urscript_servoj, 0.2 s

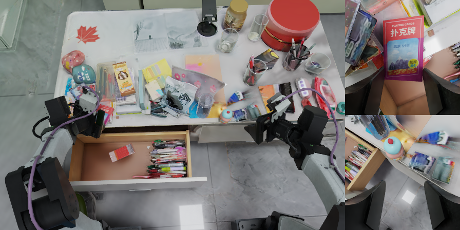R joints -16 79 37 0 -44 -25, 339 -245 575, 70 53 -48, 54 -83 -12, 61. L joints 16 105 59 -11 28 36, 403 316 504, 59 -31 -75, -47 -88 0, 59. Camera 56 51 1362, 39 -2 -92, -6 -100 0
servoj([-0.2813, 1.3731, 0.6436, -0.0085, -0.7734, -0.4311]) # right
rq_move(75) # right
servoj([0.2818, 1.8270, 1.0222, -0.1971, 0.4833, 0.6350]) # left
rq_move(82) # left

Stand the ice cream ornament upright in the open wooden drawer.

servoj([-0.2410, 1.3314, 0.6057, 0.0350, -0.7957, -0.5240]) # right
rq_move(73) # right
servoj([0.2778, 1.8459, 1.0147, -0.1802, 0.4818, 0.6211]) # left
rq_move(199) # left
